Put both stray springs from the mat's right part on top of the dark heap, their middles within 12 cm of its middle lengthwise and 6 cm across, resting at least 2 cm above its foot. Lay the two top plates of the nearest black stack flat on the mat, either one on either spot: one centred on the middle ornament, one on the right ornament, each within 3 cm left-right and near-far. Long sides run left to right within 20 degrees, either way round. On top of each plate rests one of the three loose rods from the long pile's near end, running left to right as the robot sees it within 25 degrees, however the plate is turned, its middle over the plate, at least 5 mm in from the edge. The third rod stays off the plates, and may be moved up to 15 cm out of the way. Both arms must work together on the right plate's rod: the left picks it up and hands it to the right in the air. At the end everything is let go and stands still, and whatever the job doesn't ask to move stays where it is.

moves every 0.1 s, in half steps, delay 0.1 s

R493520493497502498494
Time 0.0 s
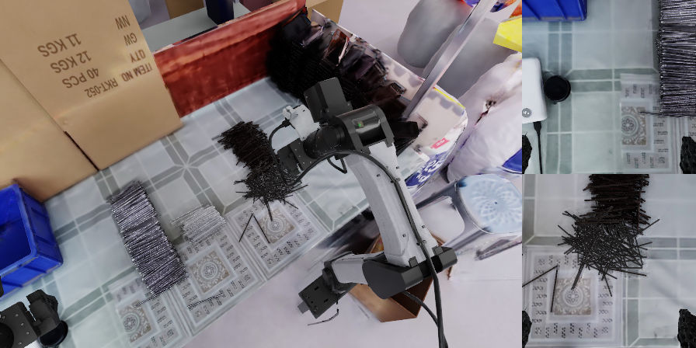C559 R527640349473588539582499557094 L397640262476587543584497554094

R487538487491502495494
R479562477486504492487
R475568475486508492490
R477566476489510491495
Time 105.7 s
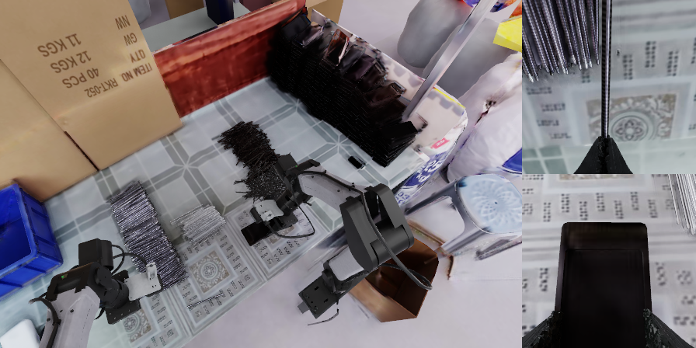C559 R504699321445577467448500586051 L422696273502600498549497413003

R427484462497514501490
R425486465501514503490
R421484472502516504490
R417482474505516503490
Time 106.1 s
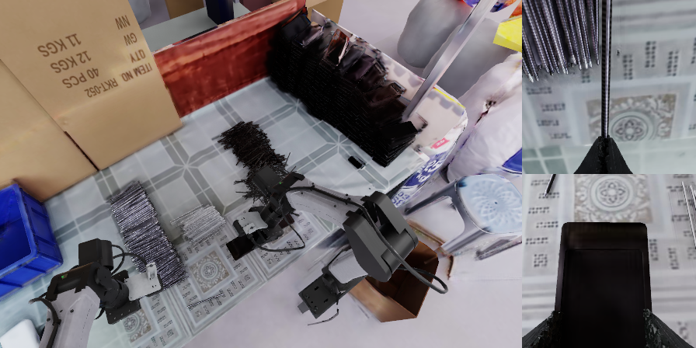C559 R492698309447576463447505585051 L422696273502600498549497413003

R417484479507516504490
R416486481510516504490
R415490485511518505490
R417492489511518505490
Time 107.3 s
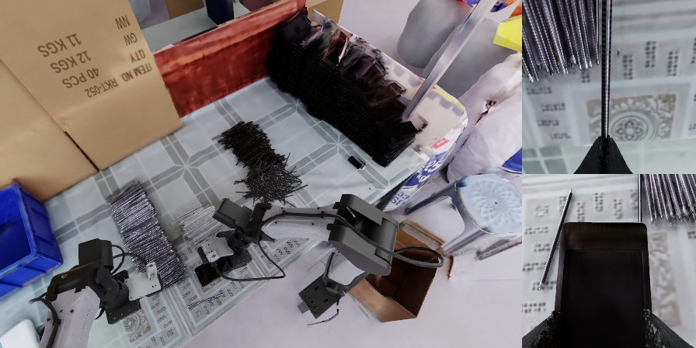C559 R473703294448577463450507586051 L422696273502600498549497413003

R472512518510510506490
R472514518510510506490
R472514518510508506490
R473508521509508508490
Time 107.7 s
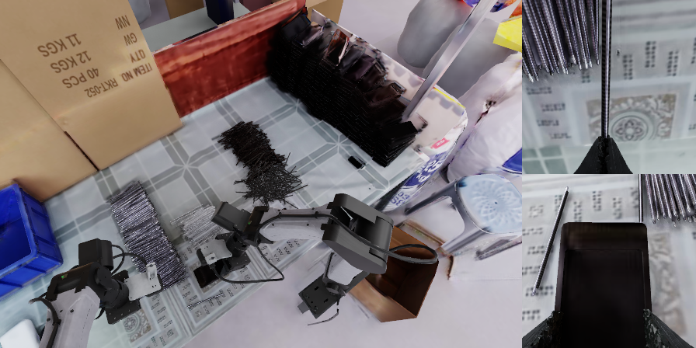C559 R472705294448577463450508586051 L422696273502600498549497413003

R475504522511508509490
R477498521511508509490
R478496520510508506490
R480496521510508506490
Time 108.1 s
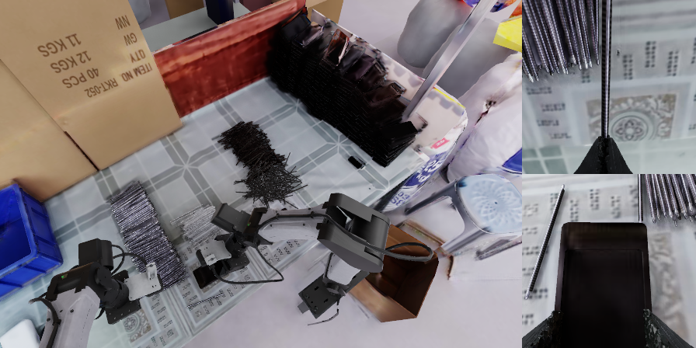C559 R471707294447577463450507586051 L422696273502600498549497413003

R480496521510508506490
R480496521510508506490
R480496521510508506490
R480496521510508506490
R480496521510508506490
R484496518509508505490
R487496513507506504490
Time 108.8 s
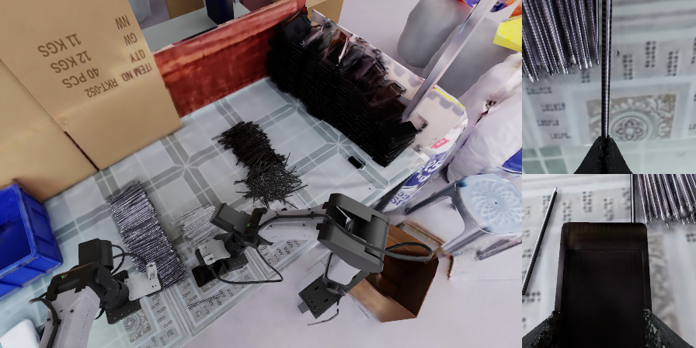C559 R469706295445577467452504588051 L422696273502600498549497413003

R493498507
R497498505
R498498503
R498498503
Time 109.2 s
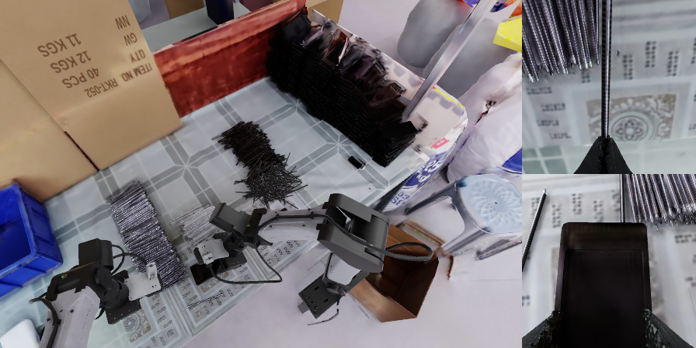C559 R469706296444577469453502588051 L422696273502600498549497413003

R498498503
R498498503
R498498503
R498498503
hold
R501508503500500500505
R501516503
R502526504
R501532506
R499528506
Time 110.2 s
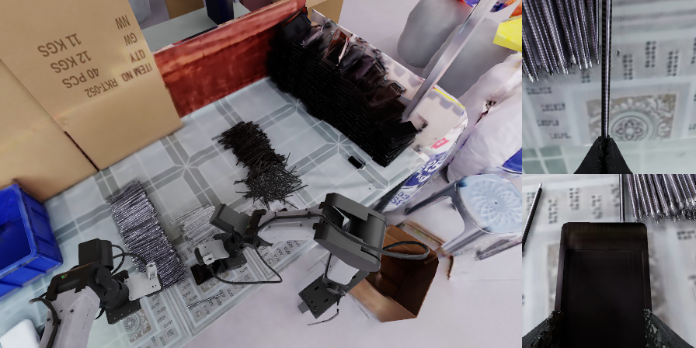C559 R469710296445577469453503588051 L422696273502600498549497413003

R497524508
R496514507
R497506505
R500504504501498503521
